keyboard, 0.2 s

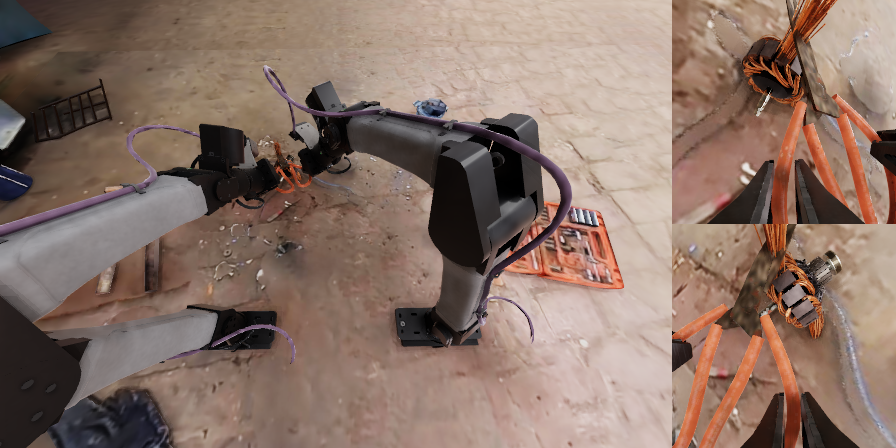R -85 449 353, -55 81 20, 67 28 69, 9. L -175 445 315, 21 77 61, 87 -43 24, 11. Camera 560, 0 93 37, 100 0 0

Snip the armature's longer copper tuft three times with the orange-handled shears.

R> a2 r1 s6 e1 x9 L> d4 f1 s1 q1 x11
